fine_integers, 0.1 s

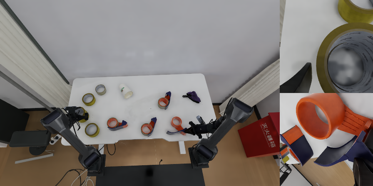R 163 -295 74, 12 67 -73, -61 -53 -59, 0. L 338 488 76, 59 -3 -81, -1 -100 3, 120. Camera -100 35 1180, 47 -1 -88, -6 -100 -2
16253,-29479,7428,-22476,8337,1658,0,33784,48815,7570,29590,-5,9666,12018

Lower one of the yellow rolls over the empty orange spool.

15966,-31276,5899,-23310,8772,1724,0,34744,49168,7315,29617,-86,9955,12108
